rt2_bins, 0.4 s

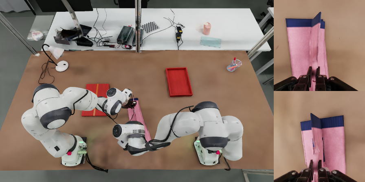R 42 6 108, 5 -36 -93, -13 92 -36, 11. L 288 56 100, 5 -36 -93, 13 -92 37, 11. Camera -145 21 1271, 45 0 -89, -1 -100 0

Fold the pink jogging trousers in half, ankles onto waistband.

0 126 146 122 117 127 128 155 126 146 122 119 127 128 157
